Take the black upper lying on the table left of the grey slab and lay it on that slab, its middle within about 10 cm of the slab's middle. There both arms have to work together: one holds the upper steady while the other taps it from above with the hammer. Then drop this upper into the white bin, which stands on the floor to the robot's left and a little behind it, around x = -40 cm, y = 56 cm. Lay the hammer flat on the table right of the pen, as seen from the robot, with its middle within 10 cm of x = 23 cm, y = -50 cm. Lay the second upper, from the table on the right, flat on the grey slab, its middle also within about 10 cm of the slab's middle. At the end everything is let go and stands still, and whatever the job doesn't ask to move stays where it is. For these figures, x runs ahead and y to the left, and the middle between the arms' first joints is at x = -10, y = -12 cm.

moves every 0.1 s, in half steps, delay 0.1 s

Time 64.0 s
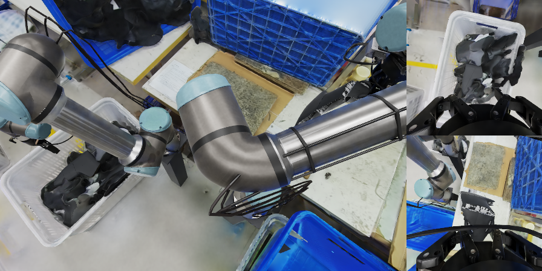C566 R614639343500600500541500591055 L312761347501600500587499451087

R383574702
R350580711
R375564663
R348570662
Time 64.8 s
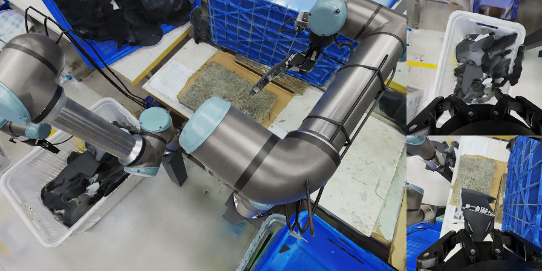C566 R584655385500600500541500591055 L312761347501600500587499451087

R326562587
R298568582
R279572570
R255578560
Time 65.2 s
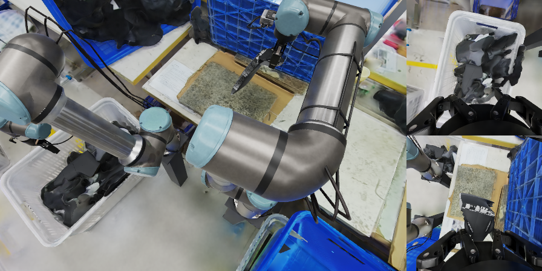C566 R561663397500600500541500591055 L312761347501600500587499451087

R302562541
R302562527
R313558512
R319556504
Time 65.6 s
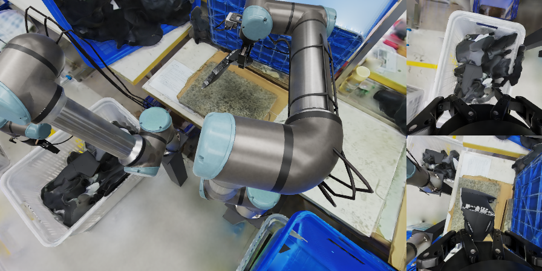C566 R536670403500600500541500591055 L312761347501600500587499451087

R340552496
R376540493
R417528493
R451518494
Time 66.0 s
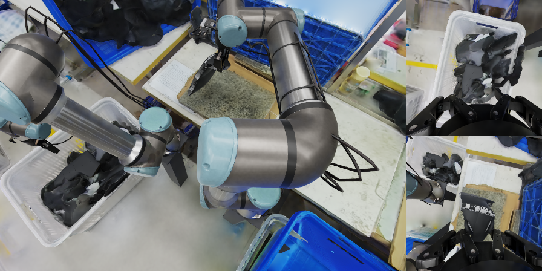C566 R516676404500600500541500591055 L312761347501600500587499451087

R474512496
R487508497
R496506499
hold
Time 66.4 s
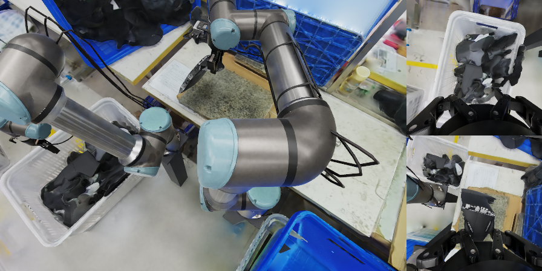C566 R512678403500600500541500591055 L312761347501600500587499451087

hold
R504500501
R504498501
R504498501
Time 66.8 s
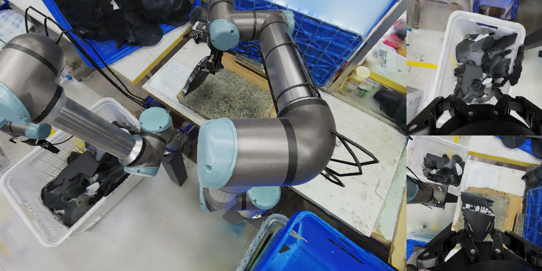C566 R511678403500600500541500591055 L312761347501600500587499451087

hold
hold
hold
R515512500
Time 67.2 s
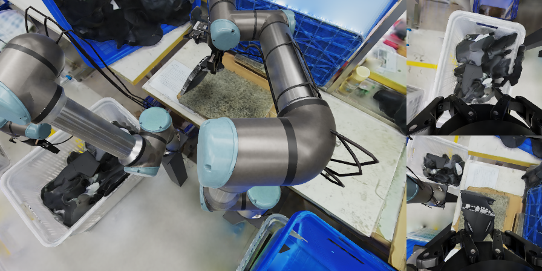C566 R512678403500600500541500591055 L312761347501600500587499451087

R552550501
R606606493
R661662476
R640642476
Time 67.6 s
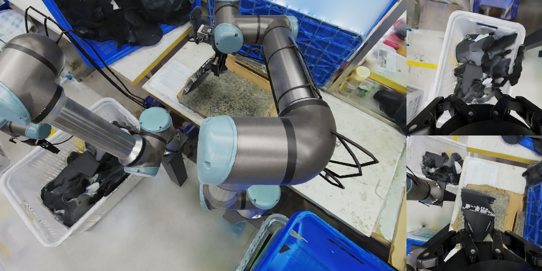C566 R518684403500600500541500591055 L312761347501600500587499451087

R665672451
R672686422
R637650429
R635654409
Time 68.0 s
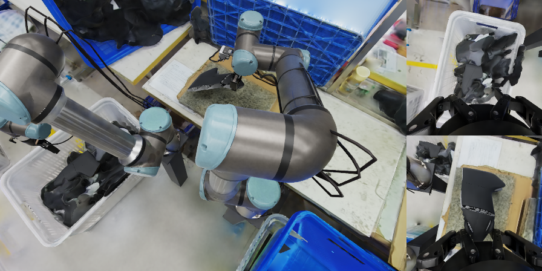C566 R538704398500600500541500591055 L312761347501600500587499451087

R617640401
R594616409
R563582432
R536550455
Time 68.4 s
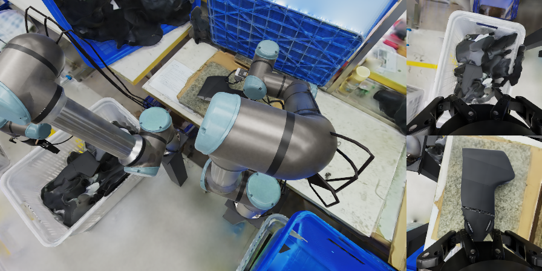C566 R552721388499600500541500591055 L312761347501600500587499451087

R519526477
R507512488
R503506495
hold
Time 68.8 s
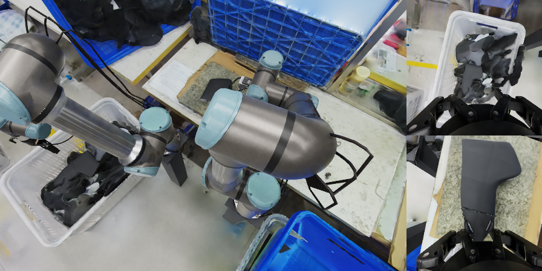C566 R556725384500600500541500591055 L312761347501600500587499451087

hold
hold
R502508499
R504516499
R506524498499500498490
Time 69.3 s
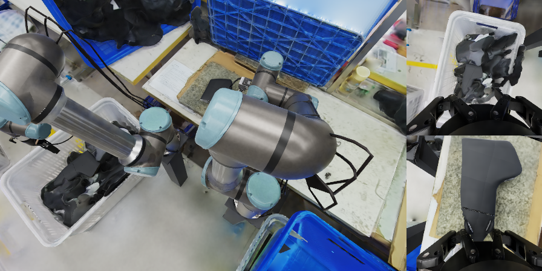C566 R556726383500600500541500591055 L312761347501600500587499451087

R508530498
R508530498
R508530498
R505524497
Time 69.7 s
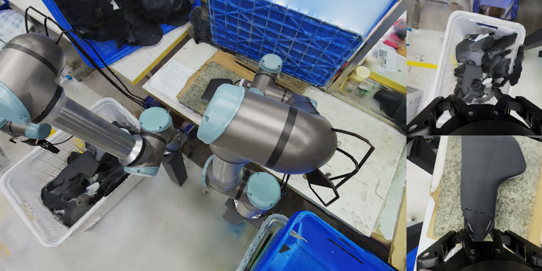C566 R557729383500600500541500591055 L312761347501600500587499451087

R505518497
R503512497500500500533
R502508499500500500533
R500504500500500500533
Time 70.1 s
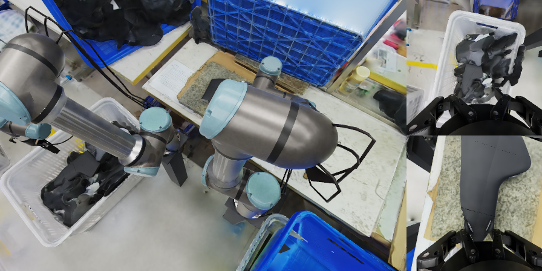C566 R557731383501600500541500591055 L312761347501600500587499451087

R500502500500500500533
R500502500500500500531
R500502500500500500514
hold
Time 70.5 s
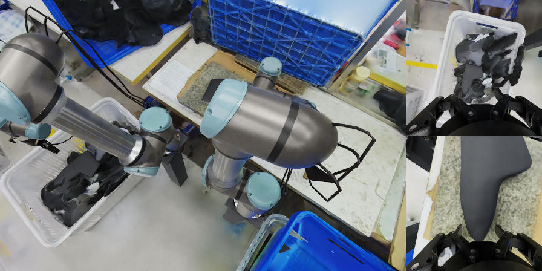C566 R557732383501600500541500591088 L312761347501600500587499451087

hold
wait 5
R507454496
R515408494
R523364492
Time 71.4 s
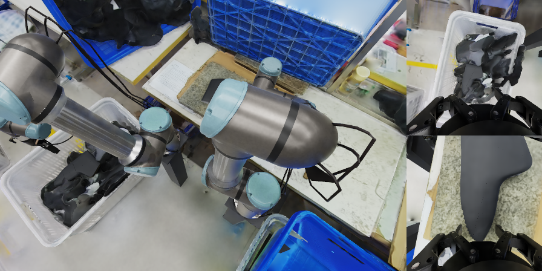C566 R558731382501600500541500591088 L312761347501600500587499451087

R526336489
R528322487
R522360488
R522358488
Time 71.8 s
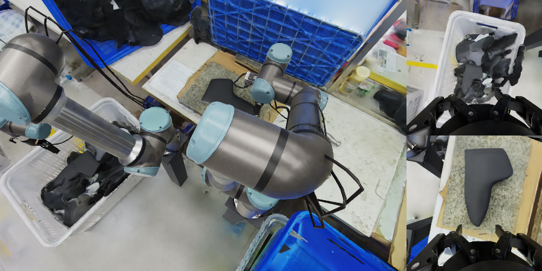C566 R561713382501600500541500591088 L312761347501600500587499451087

R516398492
R511430495
R505458497
R503478497
